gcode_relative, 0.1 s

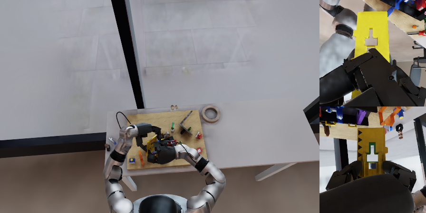R 290 27 185, 62 61 -48, -65 75 12, 38, tips -12 53 128, -13 99 125, -47 34 57. L 299 22 222, -68 -49 -55, 64 -75 -13, 71, tips 32 36 121, 34 118 127, 51 33 44. Camera -41 -21 1173, 49 0 -87, -3 -100 -2

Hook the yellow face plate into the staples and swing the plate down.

T1 G91 G1 X0.0 Y0.0 Z0.0 A0.0 B0.0 C0.0 S0.0
T2 G91 G1 X4.9 Y3.8 Z4.4 A0.0 B0.0 C0.0 S78.0
